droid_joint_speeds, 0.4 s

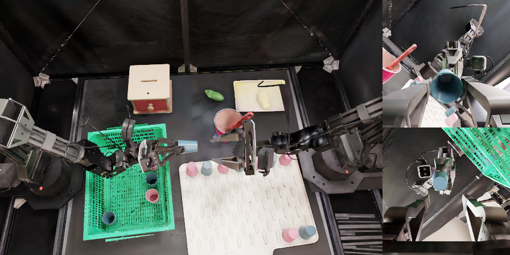R joints 3 -13 63 2 -49 -44, -9 -64 223, -3 100 -2, -72 -4 -70, 52. L joints -9 5 57 -17 -72 -40, 8 29 224, 16 -98 13, -70 -2 71, 37. Camera -305 1 968, 45 0 -90, -5 -100 -2

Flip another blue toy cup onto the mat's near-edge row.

[-0.01, 0.06, -0.07, -0.01, 0.01, -0.01, 0.00, 0.01, 0.05, -0.05, 0.02, -0.02, -0.01, 0.40]
